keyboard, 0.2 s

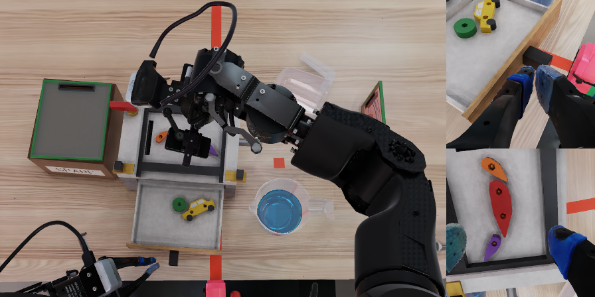R -56 735 267, -24 97 9, 20 -4 98, 59. L -107 800 60, 84 34 41, 44 0 -90, 4. Camera 896, 0 96 29, 100 0 0

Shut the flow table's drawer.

L> f9 w2 x1
